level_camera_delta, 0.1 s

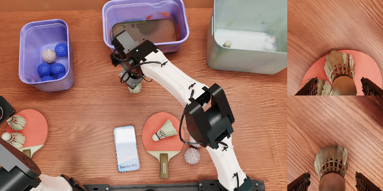R -38 820 376, -14 97 18, 66 -4 75, 46. L -468 805 224, -18 97 18, 70 0 72, 45. Camera 893, 0 94 35, 100 0 0

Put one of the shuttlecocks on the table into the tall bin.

R505510494498500498491 L508515496496501497491
